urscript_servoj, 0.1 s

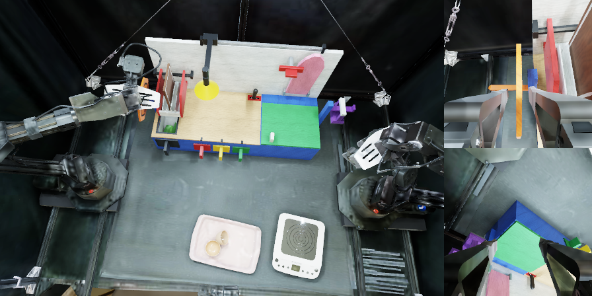R joints -24 -49 36 -6 90 -153, 85 -334 259, 20 15 -97, -63 78 -1, 49. L joints 29 -27 36 40 69 -68, 237 307 236, 64 9 -76, -1 -99 -13, 22. Camera -230 26 990, 38 1 -93, 6 -100 1
servoj([-0.4176, -0.8628, 0.6288, -0.1036, 1.5675, -2.6686]) # right
rq_move(49) # right
servoj([0.5059, -0.4691, 0.6326, 0.6971, 1.2104, -1.1887]) # left
rq_move(161) # left

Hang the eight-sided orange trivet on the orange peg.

rq_move(45) # right
servoj([0.5028, -0.4705, 0.6300, 0.6911, 1.2176, -1.1796]) # left
rq_move(153) # left
